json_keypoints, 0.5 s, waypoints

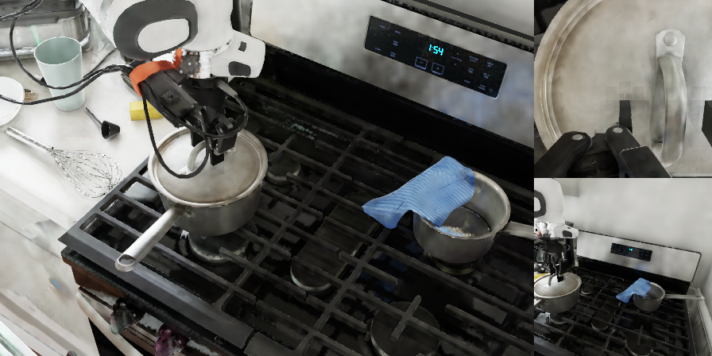R 440 -187 169, -3 -1 -100, 20 98 -2, 49. Camera -151 -819 1008, 52 45 -73, 65 -76 0
{"arm": {"points": [444.4, -186.0, 288.7, 433.3, -221.4, 169.4, 447.4, -153.4, 168.2]}}

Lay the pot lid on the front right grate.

{"arm": {"points": [442.3, -183.9, 287.6, 435.1, -218.0, 167.6, 450.0, -149.5, 167.7]}}
